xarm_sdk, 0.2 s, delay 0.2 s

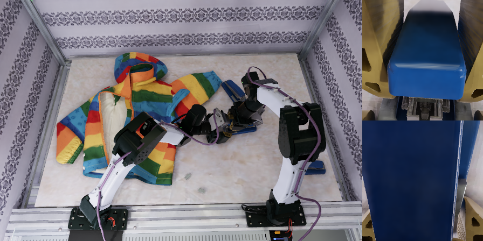R 345 -186 47, -4 39 -92, -99 -13 -1, 25. L 344 -174 11, 17 -91 -38, -98 -19 1, 59. Camera -150 8 953, 49 1 -87, -2 -100 -1
right.set_servo_cartesian([345.2, -186.4, 46.6, -179.1, 23.3, -82.5])
right.set_gripper_position(223)
left.set_servo_cartesian([343.6, -174.0, 11.1, 179.2, -67.7, -78.3])
left.set_gripper_position(526)

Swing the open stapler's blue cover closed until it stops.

right.set_servo_cartesian([340.8, -194.0, 22.0, -180.3, 21.1, -82.9])
right.set_gripper_position(193)
left.set_servo_cartesian([343.5, -174.0, 11.1, 179.2, -67.7, -78.3])
left.set_gripper_position(403)
